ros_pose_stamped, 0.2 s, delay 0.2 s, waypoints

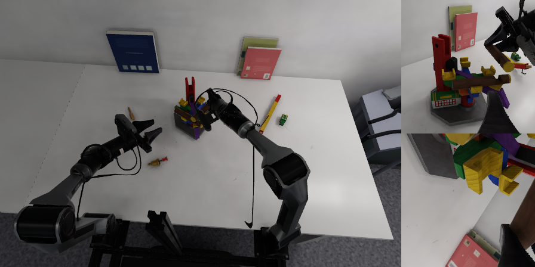R 476 -58 185, 73 22 -65, 47 53 71, 22. L 312 146 240, 68 -71 -18, -72 -69 4, 40. Camera -125 -22 948, 51 1 -86, 5 -100 2
right_pose: {position: {x: 0.4760, y: -0.0577, z: 0.1849}, orientation: {x: 0.395, y: 0.817, z: 0.284, w: 0.310}}
right_gripper: {position: 0.0218}
left_pose: {position: {x: 0.3116, y: 0.1461, z: 0.2397}, orientation: {x: 0.711, y: -0.288, z: 0.584, w: 0.264}}
left_gripper: {position: 0.0400}

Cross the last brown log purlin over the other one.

right_pose: {position: {x: 0.4817, y: -0.0453, z: 0.1706}, orientation: {x: 0.343, y: 0.830, z: 0.287, w: 0.333}}
right_gripper: {position: 0.0000}
left_pose: {position: {x: 0.3112, y: 0.1453, z: 0.2389}, orientation: {x: 0.709, y: -0.290, z: 0.585, w: 0.265}}
left_gripper: {position: 0.0408}
